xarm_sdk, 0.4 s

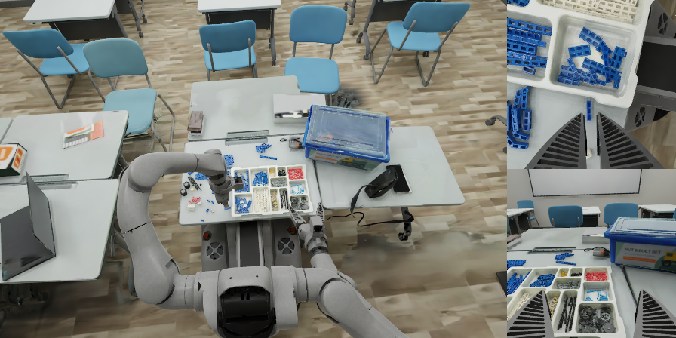R 362 -249 158, 93 2 -37, 2 -100 -3, 119. L 442 99 47, -1 0 -100, -98 -19 1, 15. Camera -129 -33 1271, 53 -1 -85, -5 -100 -3
right.set_servo_cartesian([362.5, -248.5, 158.2, -176.0, -68.4, -2.8])
right.set_gripper_position(842)
left.set_servo_cartesian([441.8, 99.5, 47.3, 179.5, -0.2, -78.8])
left.set_gripper_position(104)

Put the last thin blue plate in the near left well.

left.set_servo_cartesian([442.3, 98.6, 33.8, 179.6, -0.2, -78.8])
left.set_gripper_position(113)
